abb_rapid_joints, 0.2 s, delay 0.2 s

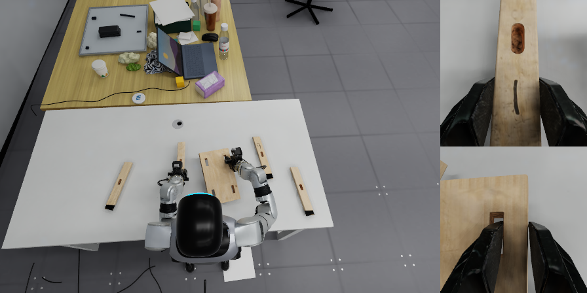R joints -24 -31 7 -5 69 63 -19, 362 -105 84, 68 37 -64, 25 -93 -27, 21. L joints -14 0 0 -25 -28 83 33, 319 118 53, 69 1 -72, 0 -100 -1, 35. Camera -103 -40 1097, 46 -2 -89, -4 -100 1
T_ROB_R: MoveAbsJ [-24.1,-31.3,7.3,-5.3,68.6,62.5,-18.9], vmax, fine, tool0;
T_ROB_R: g_MoveTo 21.3;
T_ROB_L: MoveAbsJ [-13.6,0.0,-0.1,-25.3,-27.9,82.7,32.6], vmax, fine, tool0;
T_ROB_L: g_MoveTo 35.1;

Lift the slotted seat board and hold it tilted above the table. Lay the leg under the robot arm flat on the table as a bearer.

T_ROB_R: MoveAbsJ [-24.3,-32.7,6.0,-6.1,68.2,60.2,-14.4], vmax, fine, tool0;
T_ROB_R: g_MoveTo 0.0;
T_ROB_L: MoveAbsJ [-13.8,-2.1,-3.6,-22.5,-31.3,78.4,38.1], vmax, fine, tool0;
T_ROB_L: g_MoveTo 0.0;
